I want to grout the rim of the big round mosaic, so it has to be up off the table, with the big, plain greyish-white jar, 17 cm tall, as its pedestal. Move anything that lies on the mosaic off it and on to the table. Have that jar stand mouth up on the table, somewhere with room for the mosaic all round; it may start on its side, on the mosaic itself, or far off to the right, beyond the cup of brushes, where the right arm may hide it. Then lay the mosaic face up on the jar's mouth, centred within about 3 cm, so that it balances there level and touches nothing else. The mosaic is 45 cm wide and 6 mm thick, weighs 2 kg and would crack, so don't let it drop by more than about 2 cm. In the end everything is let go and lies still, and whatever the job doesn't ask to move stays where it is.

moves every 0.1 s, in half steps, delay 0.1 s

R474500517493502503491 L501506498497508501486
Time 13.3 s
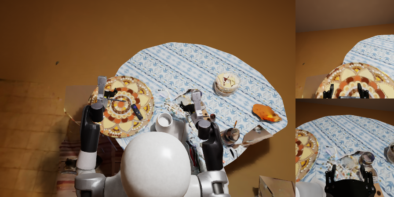C567 R560785367487558580598498517070e588777245 L444786390508559580599502489069e424773265

R448500530487502508491 L502512497496516502486
R430492542488502511494 L497516498495520504491
R432492543488502511500 L497516498495520504500
R439494543488500507500 L494514498494518506500
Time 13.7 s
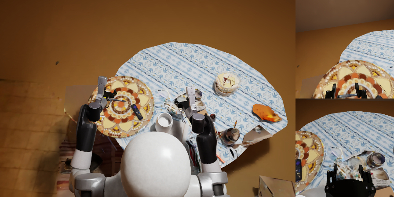C567 R550786372485565575599505515061e582778256 L445789389517562577597502477056e417770266

R439492543488502507500 L495516497494520506500e443462510
R438494542487502508500e473484583 L497514498497520505500e443458510
R432492543486502510500e466482579 L491516499496518507500
R437492544487502508500 L497516498495520504500
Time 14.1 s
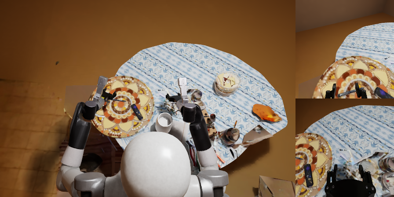C567 R539786379483570569598512513061e580776270 L445792388525564572594504465056e407764267

R431494538487500508500 L496514499495520504500
R427500530486498507500 L492516497494518506500
R426502527487498505500e466472557 L496514499495518504500
R428506517489494502500e484472549 L496514499495520504500
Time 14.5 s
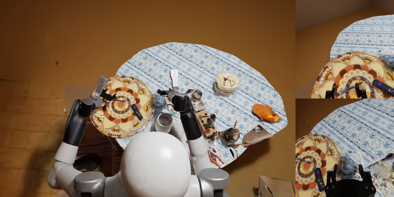C567 R524786386479577560598519510061e568772284 L445795387534568564587504450056e401757270

R432512505491490499500 L494514498495520504500
R429518498491490499500 L494514498497518505500
R435524482493486496500 L496514499497518505500
R442528468496482492500e515486517 L498514499495520504500
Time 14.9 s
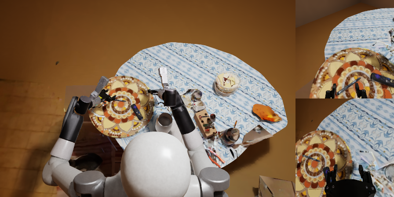C567 R510789387475581554597519515061e564768291 L445799386542571557578504438056e397752274

R445532460495480489500e527486518 L496514499495520504500
R461532462500480486500 L496514499495518504500
R461532454501480488500 L496514499495518504500
R461536447501480488500 L498514499495518504500
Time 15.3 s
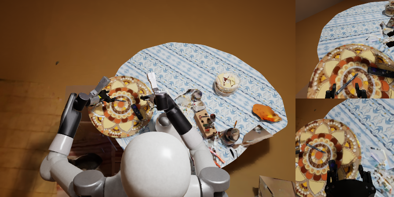C567 R499795379474583549595513528061e566767293 L445802385548574547568503427056e397748278

R459538446501480488500e523490508 L500516500495518504500
R458536445501478488500e527484518 L500518500495520504500
R475530459503480485500 L500516500496518502500
R479518471501488491500 L499510502499510502500
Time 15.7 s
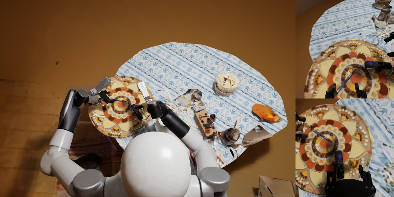C567 R491802368474585545591505542061e569766293 L445806385552577537557501418056e398745283

R483522482501492496500e515484517 L502516501499506502500
R490530486499494497500e524478521 L503524499497506501500
R502530494502496494500 L503524499497506501500
R499524494 L500518500
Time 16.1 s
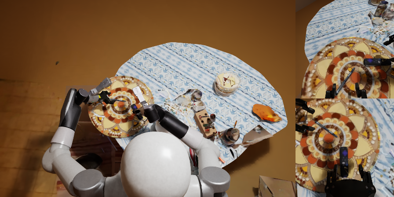C567 R488807364474586544588503547061e572764296 L445810385553578533553501415056e400745285

R497522493499498497500 L500514500499504502500
R497520493e513482516 L500512500
R496516495501498498500e515478520 L502510501
R502512501 L503510499500504500500
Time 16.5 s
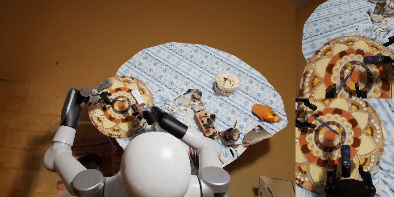C567 R486811363474586543588502548061e572763297 L445812385553579532551500414056e401745287

R501514498499498497500 L501512498
R499514494 L500510500
R499506497 L500506500
Re506492506
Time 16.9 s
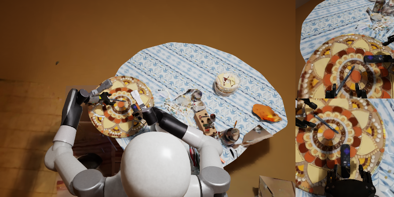C567 R486813362475587543587500549061e573761298 L445814385554579531550500413056e402746287

Re507492507
hold
hold
hold
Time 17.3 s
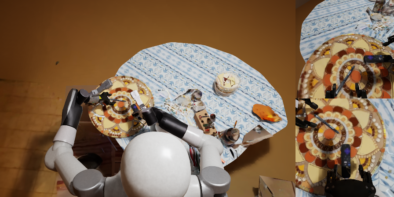C567 R486813362475587543587500549061e573760299 L445814385554579531550500413056e402746288

hold
R494522506500498500500 L511520505
R488538511 L518534510
R489540512 L522536507
R493520507 L511518505
R494516506 L508514506
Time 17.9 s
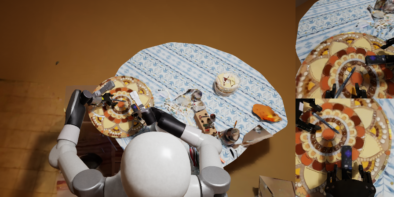C567 R485820364475587543587501550061e572760299 L448820386554579531550500413056e406748290

R491518506502498501500 L507516507
R492520504 L511516505
R497516505 L508512506
R495512504 L507510504
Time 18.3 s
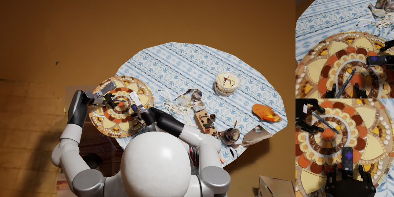C567 R484823365474586543586501551061e571760300 L449823386554579531550500413056e408749291

R495512504 L507510504
R493512503 L507510504
R495512504 L507510504
R496506502 L504504505
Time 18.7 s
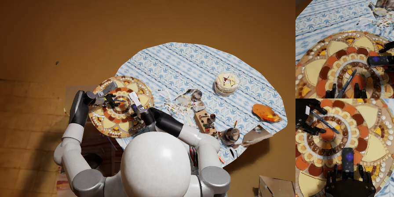C567 R483826366474586543586501551061e569760300 L451826387554579531550500413056e410749292

hold
hold
hold
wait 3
R500500500500498500460 L500500500500502500460
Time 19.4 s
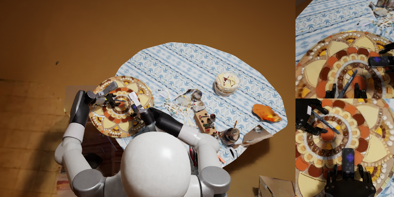C567 R482826366474586543586501551061e569760300 L451826388554579531550500413056e411749293

R500500500500498500460 L500500500500502500460
R502500501499500497460 L500500500500500500460
R502502501499500497467 L501500498500500500475
R500502500500500500467 L499500497500500500488
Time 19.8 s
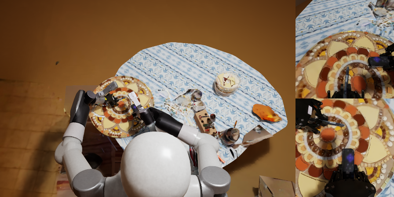C567 R482826366474586543586500551033e569760300 L451826388554579531549500413011e411749293

R503502499500500500467 L498500499500500500490
L497500501499498502490
L499500502500498500490
R501466498 L500466500
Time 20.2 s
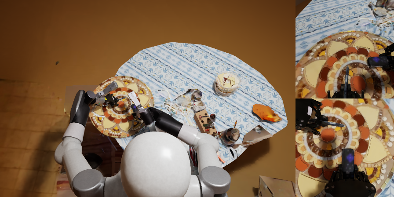C567 R482826366474586543586500551033e569760301 L451826388554579531549500413011e410749293

R501432498 L498430499
R495444504 L496444502
R497478505 L498480503
hold
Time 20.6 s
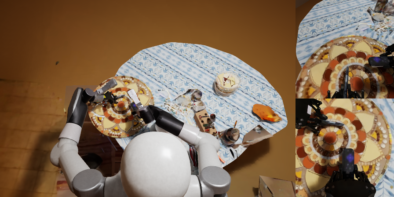C567 R482818366474587543586500551033e569759301 L451818388553579531549501413011e407747291

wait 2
R516498523498502499490 L518498473
R532498546498502496490 L533498447
R542496560498504496490 L535502437
R540494558499504494490 L533504437
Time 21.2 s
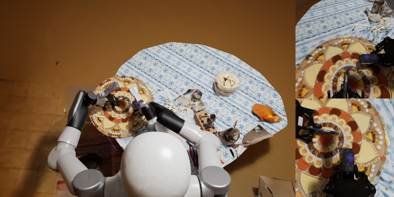C567 R485818370475587542586500551033e570757303 L454817383554579531550501413011e404749287

R542494560499504494490 L535502437
R539494557499504494490e501460530 L535502437
R541496557499504494490e499458531 L535502437
R543494561499504494490 L536502435
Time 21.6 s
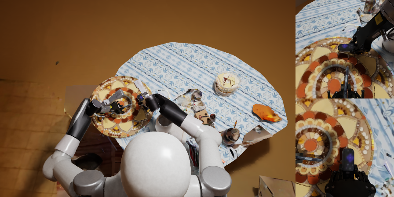C567 R493818382479589540587498549033e570750308 L463818369553579531550501413011e399751277

R543496558499504494490 L535502437497500501490
R542496552499504494490 L535500437
R543496551 L537500438
R546496550499504497490 L535502437500498500490
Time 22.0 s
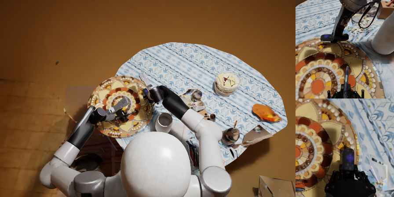C567 R502817393483590539588496547033e569744312 L470818357553579531550500413011e397753270

R551498546 L535502437
R552498545501504498490e502468516 L538500434
R556498542501506498490e503470514 L538500436
R561496541504506498490 L538500436
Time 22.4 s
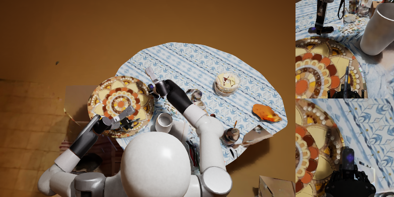C567 R511817401484591539589496545033e569739314 L478818345553579531551500414011e396755262

R562498537503506499490 L538500436
R564502531502504501490 L538500436
R565502529503504502490 L540500438
R569502527505506503490 L541500436
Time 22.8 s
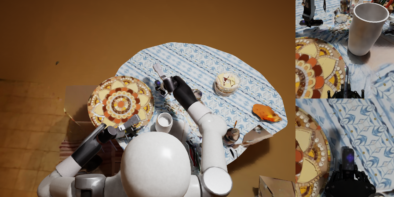C567 R523817408485590541591496542033e572736315 L485818333552579532551501414011e396757256

R566504523504506505490 L540502438
R566508520504506505490 L539504435
R564512519505506503490 L538504436498498499491
R558514515503506502490 L537504441
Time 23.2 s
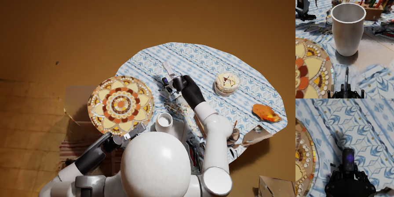C567 R535818413483588544592499539033e577736315 L492818321552579532551501414011e398760250

R538512509 L525504459
R523520506 L514516476
R514526505502500501490 L509526487
R512528501 L506530487
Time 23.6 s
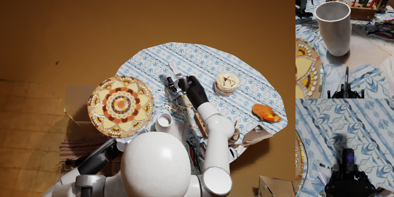C567 R542821415482587546593499537033e579736314 L497820314553579532552500414011e400762246

R510524500 L504526491
R507520500 L503520492
R504516501500502500490 L503516495
R504516501 L503516495
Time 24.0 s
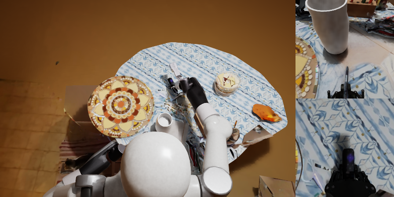C567 R544825415482587546593500536033e577737314 L498825312553579531552500414011e401762245

R504516501 L503516495e497498505
R504514501 L502514494e497498505
R504512501 L499512497
R502508501 L497508501
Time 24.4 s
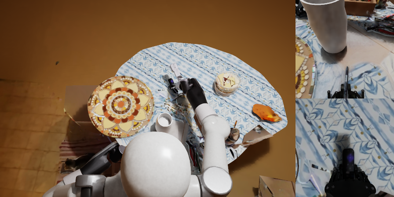C567 R545827415482587546593500536033e575738314 L499827311553579531552499414011e401762245

R501506498
R499504497
R501504496
R501506496
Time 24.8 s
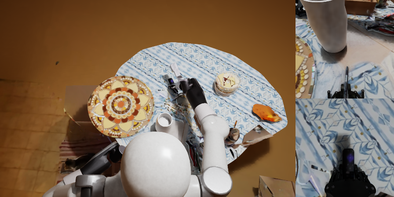C567 R545827416482587547593500536033e574738314 L498828311553579531552500414011e401762245

R502506497
R501504498
R501504498
R502506497
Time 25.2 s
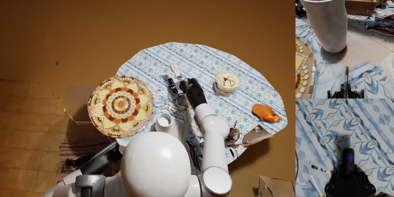C567 R545827416482587547593500536033e574738314 L498828311553579531552500414011e401762245

R502504497
R502504497
R502506497
R502506497
R502504497500500500524 L500500500500500500531
R502504497500500500524 L500500500500500500531
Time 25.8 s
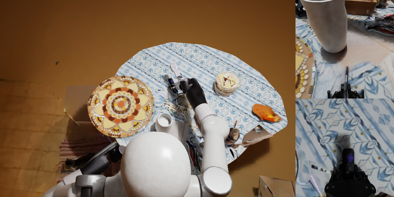C567 R545827416482587547593500536034e574738314 L498828311553579531552500414013e401762245

R501504498500500500521 L501498498500500500524
R500502500500500500506 L501498498500500500506
hold
hold
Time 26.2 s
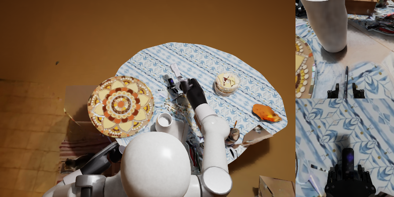C567 R545828415482587547593500536056e576738314 L498828311552579531552500414039e401762245

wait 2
R499474494 L493454500503500499500
R500444490500498500500 L483410500504500501500
R502432489503496502500 L461424512514500507500
R503440488503496502500 L441460523523500513500
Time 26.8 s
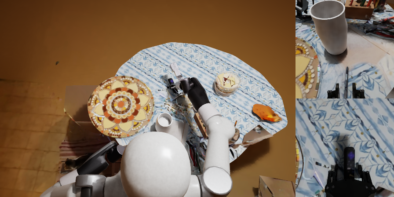C567 R544821414482587546593500537056e581737313 L495818311551579534552503414039e398759244

R503456485502496501500 L444484518521502512500
R500458478503492502500 L443494520521502512500
R498458467504490501500 L436502524523500513500
R502466472504492501500 L443504520518500512500
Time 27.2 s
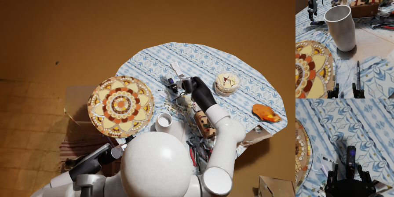C567 R544812409479586547591500541056e592734310 L484814316545576547550521416039e391751242

R496468466503490502500 L444506518520500513500
R495468458503488502500 L436504524523500516500
R497472464504490501500 L443508517517500514500
R499474463504488501500 L442506519518500512500
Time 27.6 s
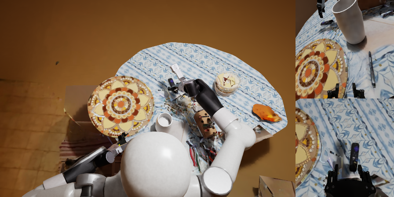C567 R542805402474584548588500548056e601732305 L472814321538572558547539421039e385743240

R496472456506486502500 L436506524523500513500
R499476463506490502500e536500471 L441508520520500513500
R498476460503490502500 L442508519520500513500
R495472453503486502500 L436506524523500516500
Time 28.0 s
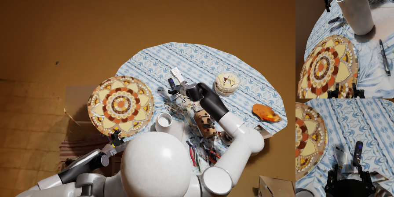C567 R541800395469582549583499555056e608731300 L461814326532565569543555428039e382736239

R499474463504488501500 L442508519517500514500
R499474463504488501500 L443506520518500512500
R493470457506486502500 L436504524524502514500
R497474464506490502500 L442508519518500512500
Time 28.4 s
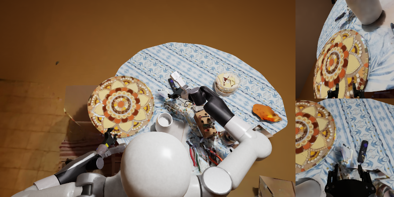C567 R540795386463580548578498563056e614728295 L449814331527556579537570438039e381732239

R497474462504490501500 L442510519518500512500
R494470455504486501500 L436506524523500513500
R497474462504488501500 L442508519518500512500
R499474463506490502500 L444506518518500512500
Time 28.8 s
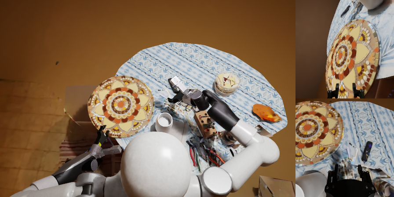C567 R538789378458578547572497569056e619726290 L437815335523545586530581450039e380731239

R496470456506486502500 L437506522523500516500
R497474462504488501500 L443508520518500512500
R496474463504490501500 L445506521518500512500
R493470457506486502500 L436502527524500514500
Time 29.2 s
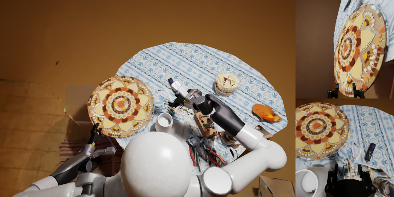C567 R537784370454576546566495575056e624723284 L426815339519534592522590463039e381733239

R496474463506488502500 L444506522519498511500
R499474463504490501500e516496470 L444508522519498511500
R494470455506488502500e516494465 L437504525524500514500
R495476461503488502500 L442506521520498513500
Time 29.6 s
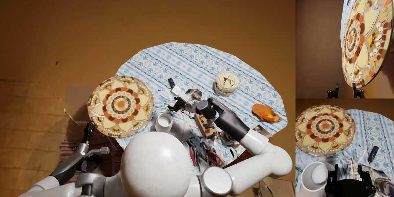C567 R535778362449573544559493580056e627721279 L414815344517520597513597478039e384739239

R498492467503490502500 L447512525521498512500
R496498471506490502500 L445516528523500513500
R498506467503492499500 L449518526519498511500
R500510476500494500500 L475526519511498505500
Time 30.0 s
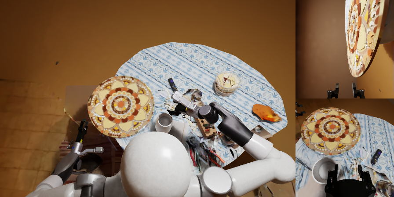C567 R534776355444571543553491584056e629719274 L403818349516506599504600493039e388748241

R500510483 L497534515505500503500
R499512487500496500500 L505532511
R498510489 L500526510503500499500
R501508491 L502522508
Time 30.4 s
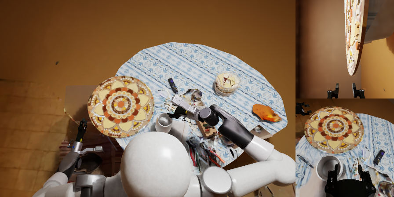C567 R534777352443571541550491586056e630719272 L401823351516502599501600498039e394755244

R500506493502498501500 L503518507502498501500
R500506493 L503514507
R501508491 L502514504502500501500
R500506493 L501514506
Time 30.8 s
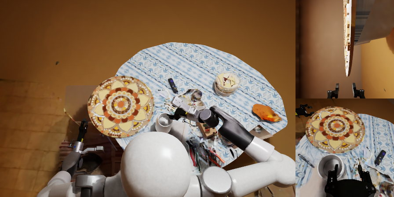C567 R533779350442570541549490587056e630718271 L401827352516501599500600499039e397759247

R499506494501498498500 L501514506
R501504496 L502508504
hold
hold
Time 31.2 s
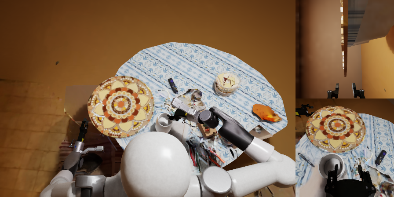C567 R533779350442570541548489587056e630718270 L401829353516501599500600499039e399761248

hold
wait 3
R494520501500500500479 L511500512
R489536502500500500479 L522500522
R486540500497500501486 L525498524
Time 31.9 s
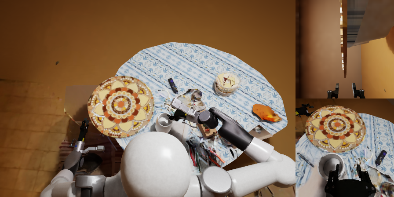C567 R533782350442570541548489587044e630719271 L403829354516501599500600499039e400761249

R491522499 L515498513
R494518501 L512498511
R495518504 L511500512
R494520501 L513498513
